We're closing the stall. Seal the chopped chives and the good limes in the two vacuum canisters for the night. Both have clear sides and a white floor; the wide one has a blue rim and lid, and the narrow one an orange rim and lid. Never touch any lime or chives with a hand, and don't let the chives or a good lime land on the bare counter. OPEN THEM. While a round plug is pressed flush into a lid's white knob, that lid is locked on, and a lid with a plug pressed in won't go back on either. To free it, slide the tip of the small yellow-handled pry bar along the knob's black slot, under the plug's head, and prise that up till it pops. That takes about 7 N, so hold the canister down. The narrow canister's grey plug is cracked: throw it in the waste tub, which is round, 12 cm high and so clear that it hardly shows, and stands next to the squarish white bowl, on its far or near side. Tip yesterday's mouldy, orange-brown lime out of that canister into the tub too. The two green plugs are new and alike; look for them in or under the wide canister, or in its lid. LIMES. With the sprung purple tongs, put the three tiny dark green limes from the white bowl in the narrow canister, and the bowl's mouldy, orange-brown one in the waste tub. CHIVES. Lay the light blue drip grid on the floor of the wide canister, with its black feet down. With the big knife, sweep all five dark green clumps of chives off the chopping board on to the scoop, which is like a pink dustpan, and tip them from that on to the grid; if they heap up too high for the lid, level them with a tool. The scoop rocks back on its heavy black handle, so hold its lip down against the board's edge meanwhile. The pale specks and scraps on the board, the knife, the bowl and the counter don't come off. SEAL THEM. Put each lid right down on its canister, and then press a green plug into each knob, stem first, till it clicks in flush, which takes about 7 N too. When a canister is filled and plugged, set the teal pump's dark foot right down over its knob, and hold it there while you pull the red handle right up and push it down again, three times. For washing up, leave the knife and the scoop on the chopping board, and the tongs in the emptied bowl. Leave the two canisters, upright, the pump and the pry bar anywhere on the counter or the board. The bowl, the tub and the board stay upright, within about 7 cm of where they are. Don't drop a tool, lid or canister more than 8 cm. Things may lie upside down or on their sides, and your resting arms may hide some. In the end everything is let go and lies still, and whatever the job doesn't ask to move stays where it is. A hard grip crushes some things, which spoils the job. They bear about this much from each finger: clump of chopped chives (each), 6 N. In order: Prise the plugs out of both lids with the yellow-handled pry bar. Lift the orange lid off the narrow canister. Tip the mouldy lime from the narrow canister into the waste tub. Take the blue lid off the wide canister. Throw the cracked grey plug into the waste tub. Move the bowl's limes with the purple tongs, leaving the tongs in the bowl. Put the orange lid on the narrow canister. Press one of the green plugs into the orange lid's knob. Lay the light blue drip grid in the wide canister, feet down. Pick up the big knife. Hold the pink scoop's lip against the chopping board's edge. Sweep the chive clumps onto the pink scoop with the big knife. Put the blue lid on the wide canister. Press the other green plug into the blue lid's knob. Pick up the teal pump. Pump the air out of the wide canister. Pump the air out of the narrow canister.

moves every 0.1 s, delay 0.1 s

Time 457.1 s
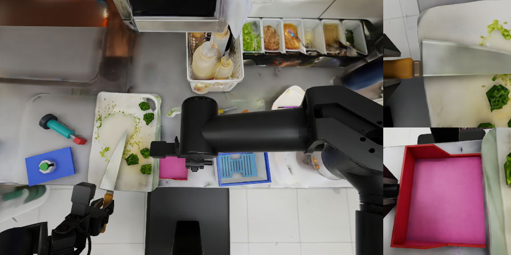C582 R508673240502597474505526596018e566572248 L431673207504598521598500481029e368561179

L500505500
L501503500
hold
hold
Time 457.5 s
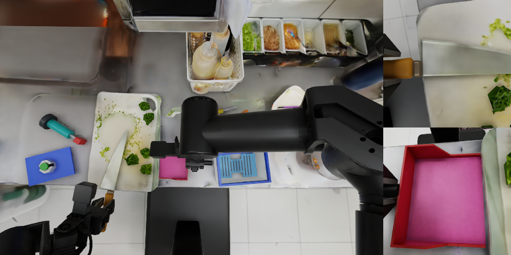C582 R508673240502597474505526596018e566572248 L431674207503598521598501481029e368562179

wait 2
L506500500
L512500500
L514500500
L515500499
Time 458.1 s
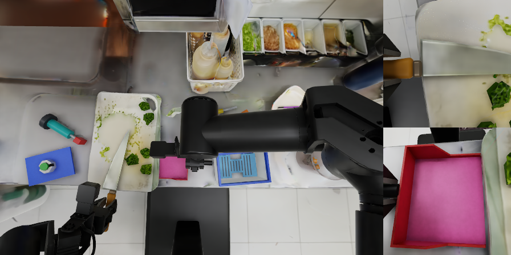C582 R508673240502597474505526596018e566572248 L434674207503598521598501481029e368565180

L515499500
L515499500
L513499501
L512499501500499499490
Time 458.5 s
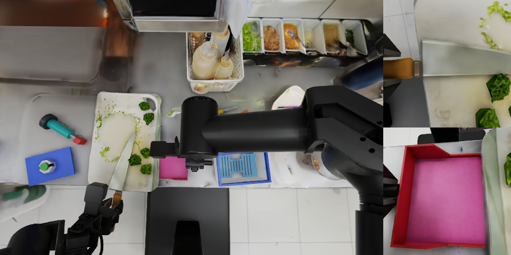C582 R508673240502597474505526596018e566572248 L439675207503598521598501481029e369570181

L512499501
L511499501
L510499500
L509499500
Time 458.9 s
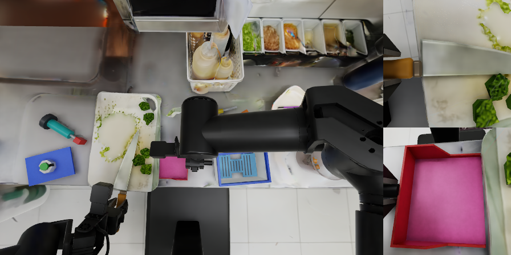C582 R508673240502597474505526596018e566572248 L443675207503598521598501482029e370574181

L508499500
L508499501
L507499501
L507499501
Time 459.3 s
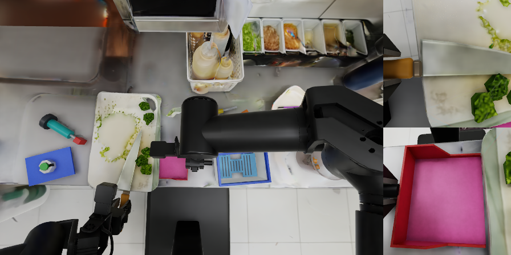C582 R508673240502597474505526596018e566572248 L445675207503598521598501482029e370577182

L505499500
L505499500
L505499500
L506499500
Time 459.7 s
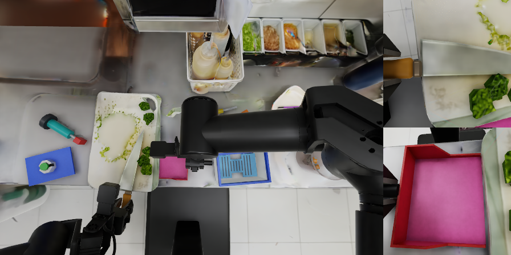C582 R508673240502597474505526596018e566572248 L447675207503598521598501482029e371579182

L506499500
L506499500
L506499501
L506499501
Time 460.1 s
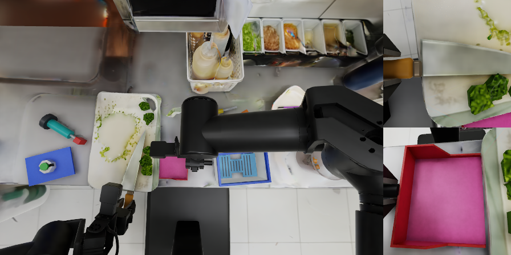C582 R508673240502597474505526596018e566572248 L449675207503598521598500482029e372581183

L506499501
L504500500
L502500500
hold
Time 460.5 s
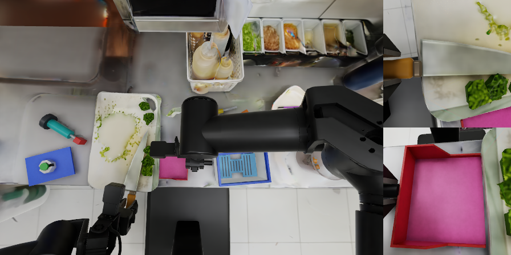C582 R508673240502597474505526596018e566572248 L451675207504598521598500482029e372583183

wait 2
L507499501
L513499501
L514500500
L513500499
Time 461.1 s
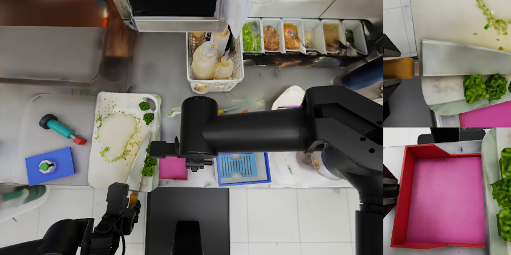C582 R508673240502597474505526596018e566572248 L453674207503598521598501482029e374586184

L514500499
L513500499
L513500500
L514500500
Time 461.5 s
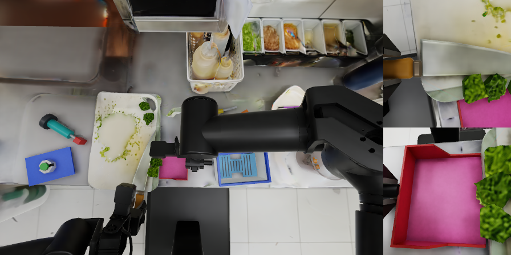C582 R508673240502597474505526596018e566572248 L458674206503598521598501482029e376592185

L514500500
L512500499
L511500499
L511500500
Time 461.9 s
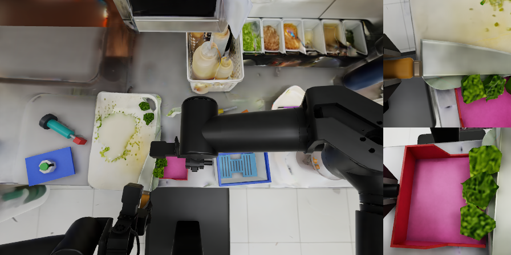C582 R508673240502597474505526596018e566572248 L463674206503598521598501482029e379597186

L510500500
L509500500
L508500499
L507500500
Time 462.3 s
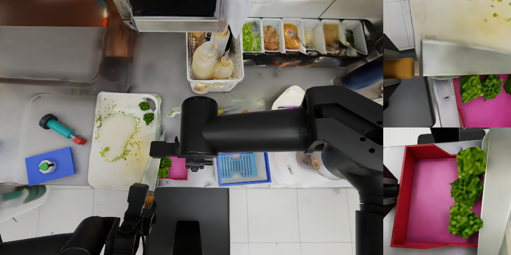C582 R508673240502597474505526596018e566572248 L467674206503598521598500482029e382600187

L506500500
L506500500
L506500500
L504500500
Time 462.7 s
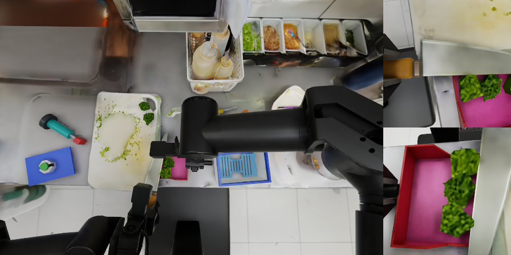C582 R508673240502597474505526596018e566572248 L469674206503598521598500482029e383603187

L504501500
L504501500
L505500501
L505500501
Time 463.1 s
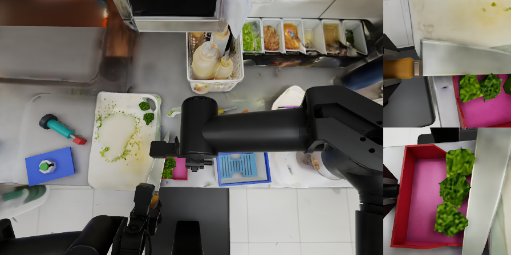C582 R508673240502597474505526596018e566572248 L471675206503598521598500482029e385604187

L505501501
L505501500
L505500500
L505500501e505504508
